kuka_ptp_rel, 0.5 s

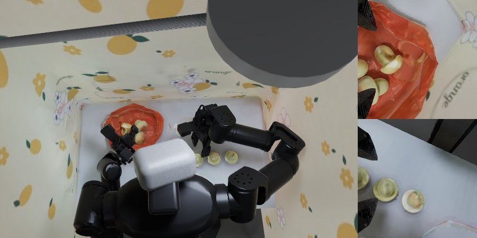R joints -47 -52 67 -134 8 54 97, 228 -140 162, -43 15 -89, 85 39 -35, 64. L joints 22 1 2 -137 65 49 66, 360 219 98, 58 16 -80, 54 -81 23, 92. Camera 6 -47 1377, 30 -1 -95, -7 -100 -1

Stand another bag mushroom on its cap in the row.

R: PTP_REL {A1 -14.41, A2 3.44, A3 14.17, A4 0.24, A5 0.32, A6 6.75, A7 3.29}
R: GRIP(92.0)
L: PTP_REL {A1 -6.70, A2 0.24, A3 -3.27, A4 7.95, A5 4.76, A6 -7.19, A7 10.71}
